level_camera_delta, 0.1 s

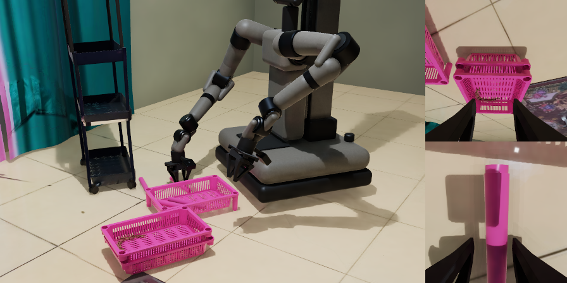R -129 862 1869, 10 98 -15, -84 1 -54, 38. L 67 667 1497, -39 89 -21, 47 0 -88, 37. Camera 881, 0 34 94, 100 0 0

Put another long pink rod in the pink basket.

R499501500501500500498 L500500500500500500501
